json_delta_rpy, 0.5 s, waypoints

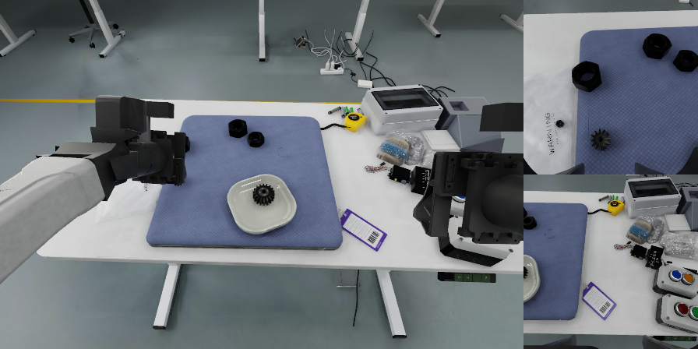R 343 -244 223, 75 1 -66, 1 -100 0, 74. L 501 227 107, 73 -3 -68, -5 -100 0, 55. Camera 141 8 548, 64 3 -77, 4 -100 -1

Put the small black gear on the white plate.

{"right": {"position": {"x": -0.1, "y": 0.0, "z": -0.3}, "rotation": {"roll": 0.0, "pitch": 0.1, "yaw": 0.0}}, "left": {"position": {"x": 2.9, "y": 16.3, "z": -26.2}, "rotation": {"roll": 0.6, "pitch": 2.9, "yaw": 1.6}}}
